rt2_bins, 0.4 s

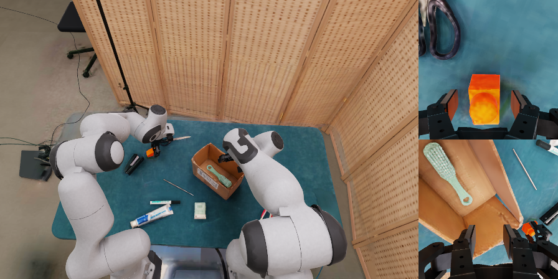R 425 -132 214, 20 51 -84, -37 83 41, 32. L 570 232 29, -7 19 -98, -94 -33 0, 58. Camera -127 -47 1245, 54 -1 -84, 2 -100 2

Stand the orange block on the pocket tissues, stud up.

0 128 128 128 128 128 128 161 129 127 127 128 127 128 213
